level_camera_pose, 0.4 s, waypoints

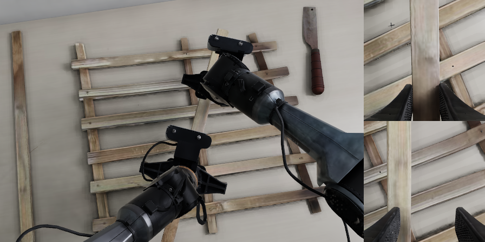R 87 757 346, 9 94 33, 97 0 -26, 55. L 9 789 181, 9 93 36, 97 1 -26, 26. Camera 873, 0 94 35, 100 0 0
R522689336509594533597500474055 L502697295509593536597501474026

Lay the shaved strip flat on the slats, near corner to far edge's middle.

R512690331509594533596500473056 L502697295509593536597501474000
